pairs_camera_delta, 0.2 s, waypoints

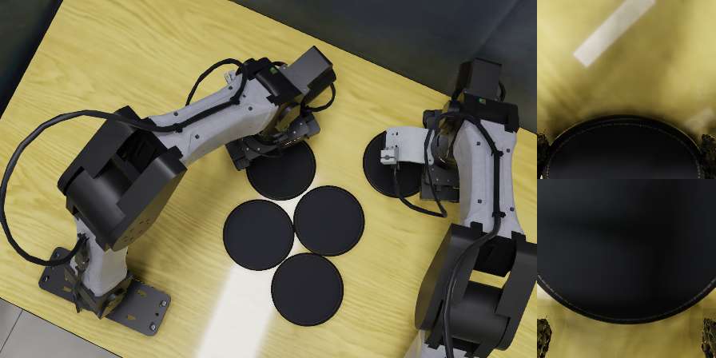R 266 -23 1068, 0 21 98, 9 -97 20, 94. L 3 -58 1078, 1 21 98, 90 -43 9, 94. Camera 1059, 0 -21 -98

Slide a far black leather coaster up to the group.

R: position x=+0 y=-1 z=+5 rotation rx=+0.2 ry=-0.1 rz=-0.6 | L: position x=+1 y=+1 z=+1 rotation rx=-0.1 ry=+0.0 rz=+0.4
